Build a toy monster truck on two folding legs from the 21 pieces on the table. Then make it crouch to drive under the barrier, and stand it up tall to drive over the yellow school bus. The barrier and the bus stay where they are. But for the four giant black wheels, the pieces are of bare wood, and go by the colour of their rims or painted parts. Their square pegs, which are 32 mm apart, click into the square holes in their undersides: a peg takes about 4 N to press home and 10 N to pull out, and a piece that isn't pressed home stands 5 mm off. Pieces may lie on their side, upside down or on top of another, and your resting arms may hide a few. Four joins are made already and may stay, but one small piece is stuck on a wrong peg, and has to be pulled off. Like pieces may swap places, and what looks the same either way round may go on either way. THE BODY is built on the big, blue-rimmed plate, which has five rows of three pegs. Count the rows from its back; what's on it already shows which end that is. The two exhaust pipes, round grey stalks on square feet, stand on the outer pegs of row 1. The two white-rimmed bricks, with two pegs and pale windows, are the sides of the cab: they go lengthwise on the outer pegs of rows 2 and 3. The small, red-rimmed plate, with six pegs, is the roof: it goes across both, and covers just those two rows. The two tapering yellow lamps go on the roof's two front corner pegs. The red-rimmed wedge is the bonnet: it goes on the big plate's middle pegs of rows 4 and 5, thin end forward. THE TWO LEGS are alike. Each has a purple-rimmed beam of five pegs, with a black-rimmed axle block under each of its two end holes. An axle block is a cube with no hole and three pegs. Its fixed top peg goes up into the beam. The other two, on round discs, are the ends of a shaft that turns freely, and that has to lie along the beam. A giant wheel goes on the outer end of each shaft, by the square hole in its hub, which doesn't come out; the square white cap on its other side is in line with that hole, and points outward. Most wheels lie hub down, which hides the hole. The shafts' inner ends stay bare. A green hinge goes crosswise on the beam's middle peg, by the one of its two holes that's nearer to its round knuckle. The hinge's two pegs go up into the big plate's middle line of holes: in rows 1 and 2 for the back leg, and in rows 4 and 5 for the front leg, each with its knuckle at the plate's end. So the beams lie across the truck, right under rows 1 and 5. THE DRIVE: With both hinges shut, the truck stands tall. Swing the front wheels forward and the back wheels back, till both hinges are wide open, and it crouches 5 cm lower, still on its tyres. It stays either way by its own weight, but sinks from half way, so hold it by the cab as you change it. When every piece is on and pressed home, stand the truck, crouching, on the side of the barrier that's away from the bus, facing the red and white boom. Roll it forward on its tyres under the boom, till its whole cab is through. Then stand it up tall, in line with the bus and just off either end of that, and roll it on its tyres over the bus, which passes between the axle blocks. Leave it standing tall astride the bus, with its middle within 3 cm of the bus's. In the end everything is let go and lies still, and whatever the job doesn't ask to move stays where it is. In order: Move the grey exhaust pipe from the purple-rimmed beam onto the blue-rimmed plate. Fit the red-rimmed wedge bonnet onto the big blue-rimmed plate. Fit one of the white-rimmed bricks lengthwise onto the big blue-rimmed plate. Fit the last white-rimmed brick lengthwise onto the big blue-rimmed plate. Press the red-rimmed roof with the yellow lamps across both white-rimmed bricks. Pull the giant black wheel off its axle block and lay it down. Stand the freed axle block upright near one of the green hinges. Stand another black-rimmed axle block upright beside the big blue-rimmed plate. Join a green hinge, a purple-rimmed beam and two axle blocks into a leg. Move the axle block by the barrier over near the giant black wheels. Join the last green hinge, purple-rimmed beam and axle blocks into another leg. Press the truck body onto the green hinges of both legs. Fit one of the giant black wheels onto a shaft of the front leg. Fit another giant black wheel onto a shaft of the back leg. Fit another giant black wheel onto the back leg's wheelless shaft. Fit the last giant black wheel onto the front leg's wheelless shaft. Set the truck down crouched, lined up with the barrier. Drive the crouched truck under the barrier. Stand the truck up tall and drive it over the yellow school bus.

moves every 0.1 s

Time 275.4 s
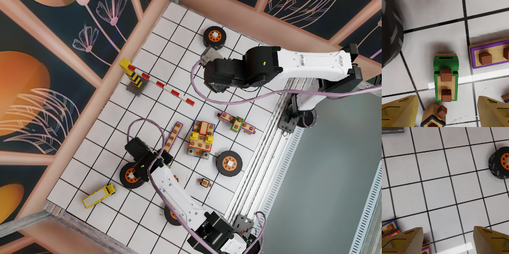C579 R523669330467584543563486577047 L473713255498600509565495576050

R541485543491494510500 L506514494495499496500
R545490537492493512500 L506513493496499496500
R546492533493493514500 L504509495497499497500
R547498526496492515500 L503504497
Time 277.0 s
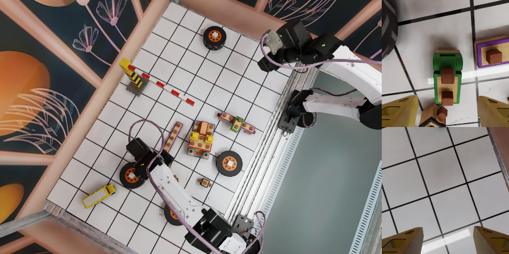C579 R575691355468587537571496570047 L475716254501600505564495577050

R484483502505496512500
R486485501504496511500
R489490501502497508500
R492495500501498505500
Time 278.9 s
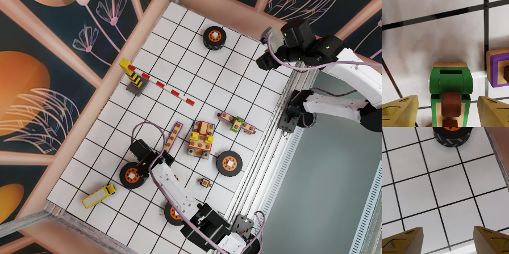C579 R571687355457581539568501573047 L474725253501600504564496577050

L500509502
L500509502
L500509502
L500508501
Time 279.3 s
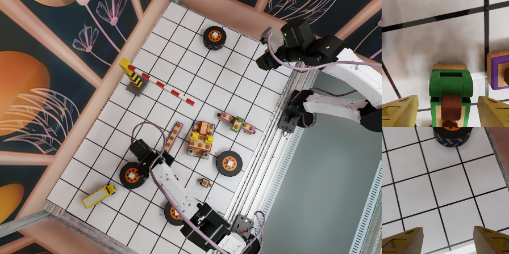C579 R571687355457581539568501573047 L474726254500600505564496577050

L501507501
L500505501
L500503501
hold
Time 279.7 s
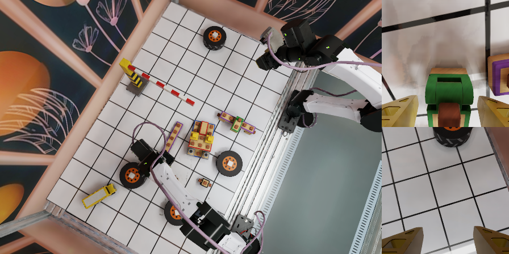C579 R571687355457581539568501573047 L474728254500600505564496577050

hold
L500500500500500499468
L500500499500500499468
L500500499500500499482
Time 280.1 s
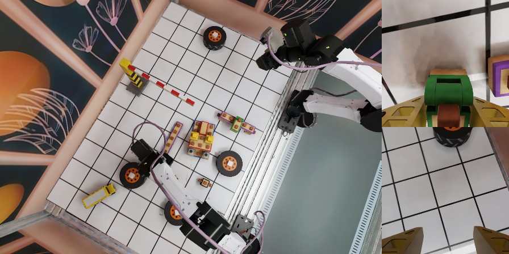C579 R571687355457581539568501573047 L474728254500600505564496577031

L500499500500500499488
L500499500500500499488
L500499500500500499488
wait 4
L506486494497499497490
L511472489495498495490
L511452495496496495490
L508435504498494498490
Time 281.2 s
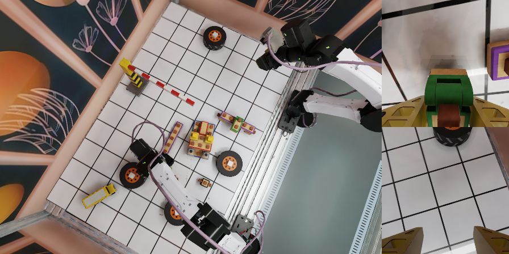C579 R571687355457582539569501573047 L475722253502600503562497578031

L509433527504491502490
L517442543506488504490
L528467552505488501490
L533488555504488499490
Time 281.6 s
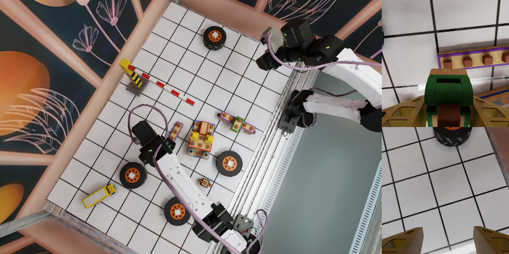C579 R571687355457582539569501573047 L478706270494599512557494582031

L530511542498490495490
L524521529494492493490
L511522519495495494490
L501519511497497496490
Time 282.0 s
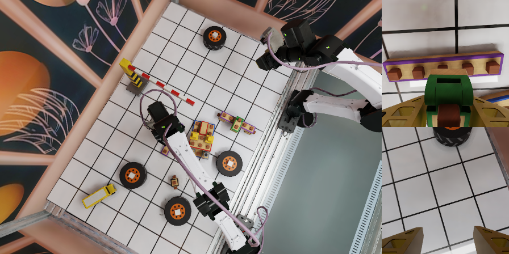C579 R571687355457582539569501573047 L485715284498600508553495584031

L499512501498498497490
L500507497
L501500496
L501497497
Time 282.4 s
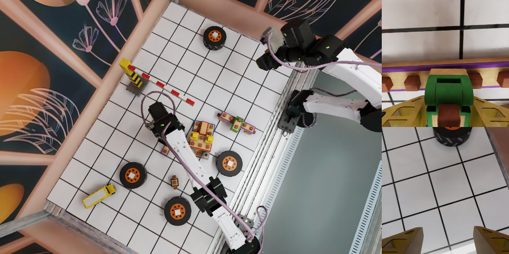C579 R571687355457582539569501573047 L486721283500600504552496585031

L499489501
L499489500
L499489500
L499489500
L498490500
L498490500
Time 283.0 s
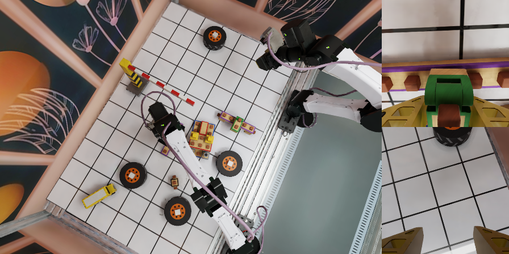C579 R571687355457582539569501573047 L486721283500600504552496585031

L498490500
L498490500
L499490501
L499491501
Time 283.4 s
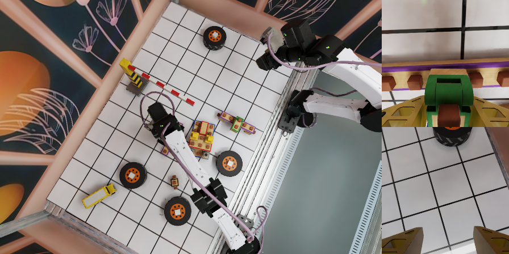C579 R571687355457582539569501573047 L485720283500600505552496585031

L500494501
L501497501
hold
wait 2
L502500497499496500490
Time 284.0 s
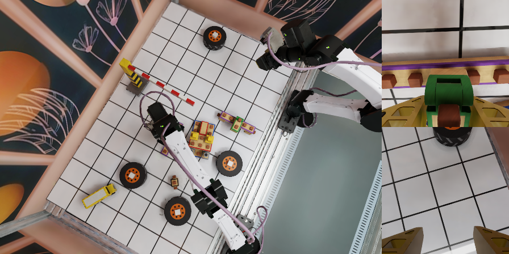C579 R571687355457582539569501573047 L485719283500600506552495585031

L503500494500493500490
L503501494500493500490
L501503497500495500490
L498505502501497501490
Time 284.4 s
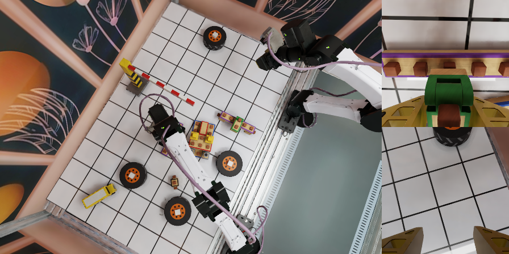C579 R571687355457582539569501573047 L487718281500600505547495588031

L498509502
L498509501
L499507501
L498506501
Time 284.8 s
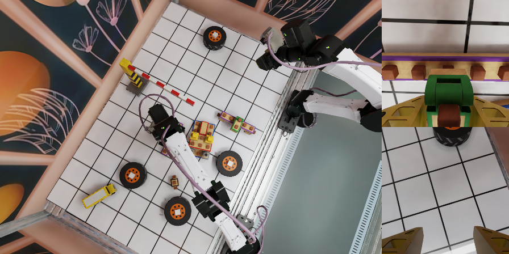C579 R571687355457582539569501573047 L486719282500600506546495589031

L499506501
L499506500
L499506500
L499505500
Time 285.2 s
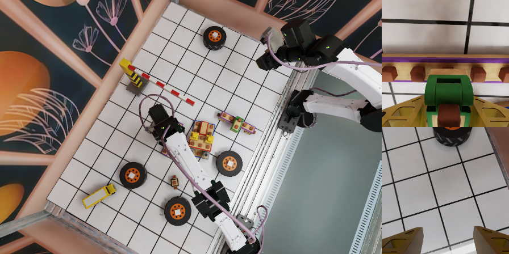C579 R571687355457582539569501573047 L486719282500600506546495589031

L499503501
L499502500
L500502500
L500502499
L500502499
L500502499
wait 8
L501507499499500499490
L501513498498500498490
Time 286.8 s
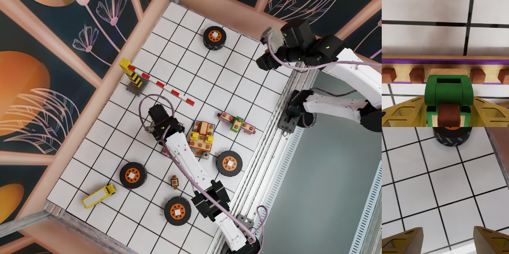C579 R571687355457582539569501573047 L486720282500600506546495589031

L501513498
L501511499
L500510499
L500510499
L500510499
L500510499
L501510499
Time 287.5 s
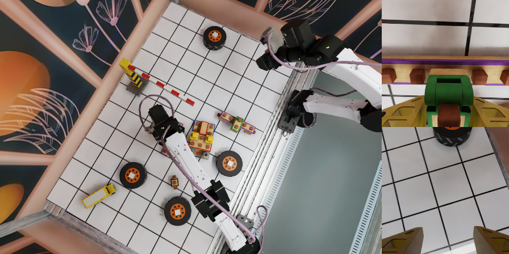C579 R571687355457582539569501573047 L486720282500600506546495589031

L501509499
L501509499
L501506500
L501505499
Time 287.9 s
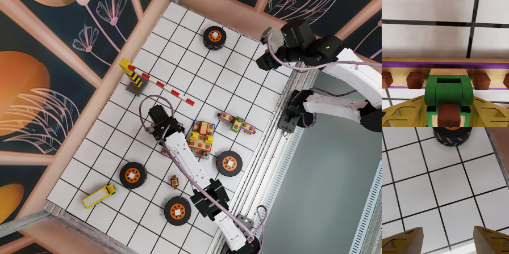C579 R571687355457582539569501573047 L486722282500600505546495589031

L501502499
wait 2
L501507497498500500490
L502514495497500499490
L505523491494500498490
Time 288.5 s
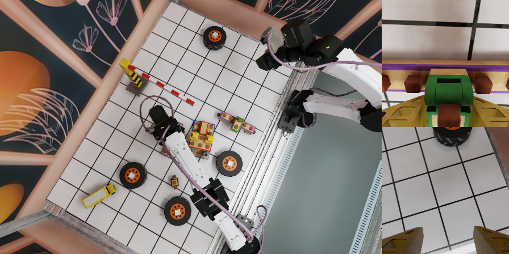C579 R571687355457582539569501573047 L486723282501600505546495589031

L507530488492501496490
L510536484490501494490
L512544481488500493490
L512543481488500493490
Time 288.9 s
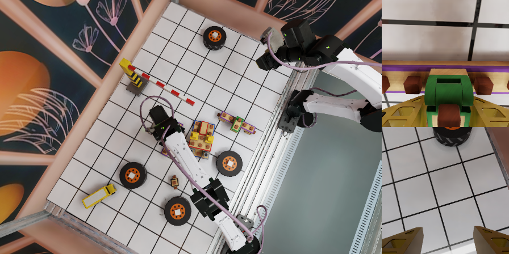C579 R571687355457582539569501573047 L486724282501600505546495589031

L511541482489500493490
L505521491494501497490
L499501500500501501490
L500502499
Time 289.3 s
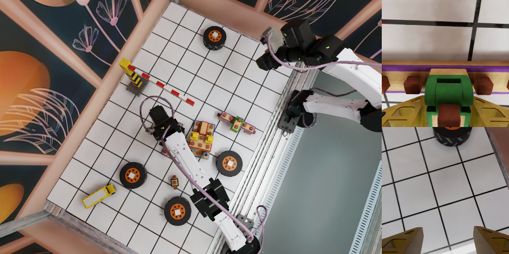C579 R571687355457582539569501573047 L486724282500600505546495589031

L501504498
L501504498
L501504498
L501504498
L501504498
L501504498
L501504498
L502488496
L504472495499502499490
L500449498506506504490
L495428503513511509490
L496413492514522512490
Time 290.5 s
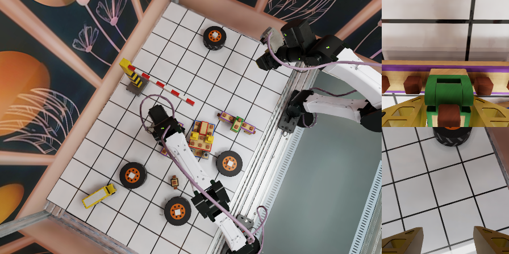C579 R571687355457582539569501573047 L486718281500600506550495586031

L499396480515531515490
L503401465511541514490
L507416454505548513490
L510442449499552510490
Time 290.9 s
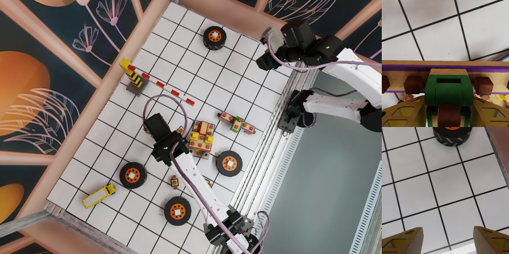C579 R571687355457582539569501573047 L487694269493598517577494563031

L514462446494553508490
L515474448493553506490
L516477451493554505490
L513479456496554506490
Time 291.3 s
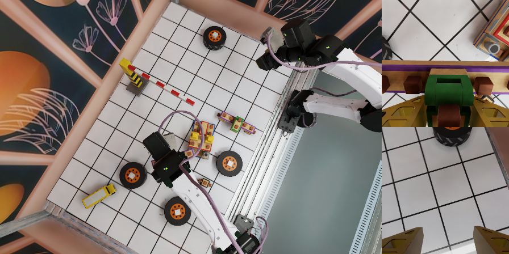C579 R571687355457582539569501573047 L491692251499600509598499521031

L512482459498554506490
L512491461499552506490
L510499465500550506490
L508512472502543506490
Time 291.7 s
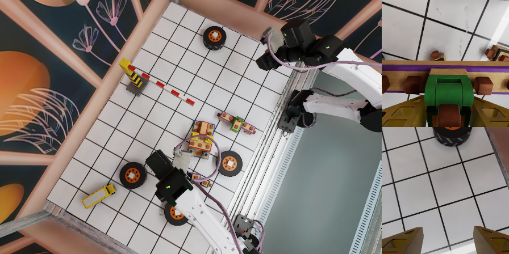C579 R571687355457582539569501573047 L494695237504600502598496481031

L505521479503536506490
L503525487504524506490
L500524494506514507490
L500516498505507506490
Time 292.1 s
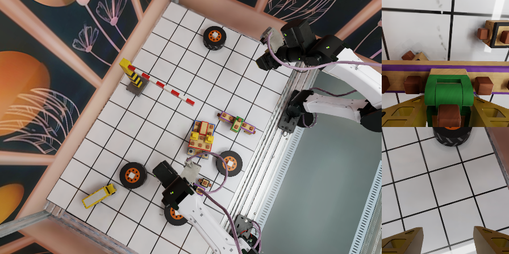C579 R571687355457582539569501573047 L499710227509600497589491456031

L500509498504504505490
L497496501505502505490
L497492502504502505490
L497491502504502504490
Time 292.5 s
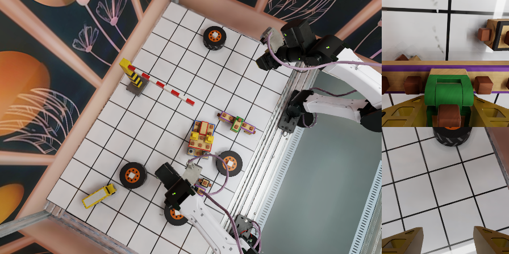C579 R571687355457582539569501573047 L499713226508600497589492455031

L497491502503502504490
L497491502503502504490
L497491502503502504490
L497492501503502504490
L498492501502501503490
L499492500
